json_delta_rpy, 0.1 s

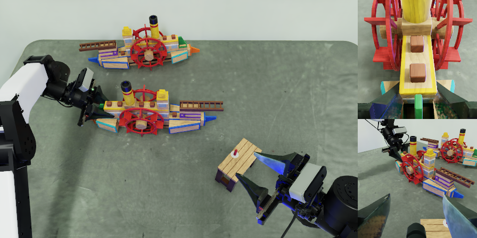R 224 -153 212, 67 71 -22, 73 -68 0, 59. L 473 201 65, -3 -80 -59, -100 3 1, 31. Camera -7 -8 715, 57 0 -82, 1 -100 0

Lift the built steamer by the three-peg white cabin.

{"left": {"grip": 0.00}}
